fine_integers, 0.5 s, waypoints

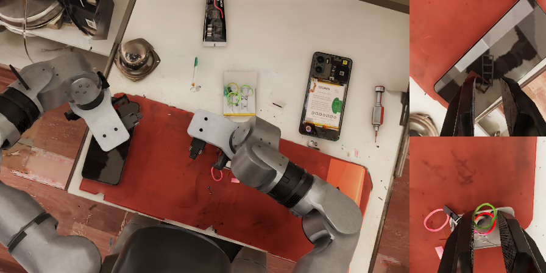R 260 3 19, 1 28 -96, 99 -10 -1, 20. L 227 203 55, -19 -20 -96, -76 65 1, 21. Camera 101 -11 932, 18 6 -98, 30 -95 0
26027,335,1856,-21728,-19628,-2943,1963,22686,20334,5456,12070,-26152,1507,2123

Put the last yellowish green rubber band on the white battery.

26047,-28,3197,-21769,-19614,-2933,1334,22682,20334,5460,12070,-26151,1506,2103
